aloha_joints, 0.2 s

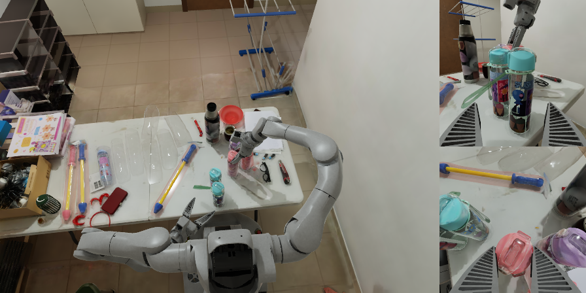R joints 46 -37 -133 -93 79 -33 32, 564 -86 203, 12 37 -92, 95 -31 0, 60. L joints 7 77 153 -122 -18 -44 49, 320 95 142, 76 -60 -24, -62 -78 1, 114. Camera -167 40 1472, 53 -3 -84, -8 -100 -1
[0.125, 1.344, 2.668, -2.135, -0.318, -0.767, 0.859, 0.95, 0.810, -0.652, -2.327, -1.615, 1.371, -0.581, 0.566, 0.50]

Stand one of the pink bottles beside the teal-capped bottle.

[0.125, 1.344, 2.668, -2.135, -0.318, -0.767, 0.859, 0.96, 0.811, -0.649, -2.324, -1.611, 1.373, -0.584, 0.569, 0.43]
